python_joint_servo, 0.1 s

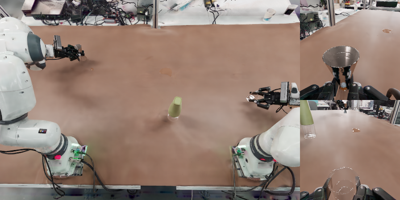R joints 51 -46 -113 -160 12 136 -140, 300 -571 91, 30 83 -47, 95 -30 8, 44. L joints -3 42 26 -107 -88 99 144, 632 523 90, 31 -85 -43, -93 -35 2, 19. Camera -162 23 1024, 42 2 -91, 1 -100 -2
right.servo_j([0.883, -0.797, -1.970, -2.799, 0.207, 2.378, -2.439])
right.gripper.move(0.044)
left.servo_j([-0.056, 0.726, 0.449, -1.863, -1.537, 1.725, 2.510])
left.gripper.move(0.019)

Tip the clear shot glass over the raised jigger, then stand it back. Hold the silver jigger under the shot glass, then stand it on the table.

right.servo_j([0.998, -0.769, -2.094, -2.773, 0.163, 2.377, -2.420])
right.gripper.move(0.003)
left.servo_j([-0.029, 0.782, 0.437, -1.818, -1.559, 1.696, 2.546])
left.gripper.move(0.000)
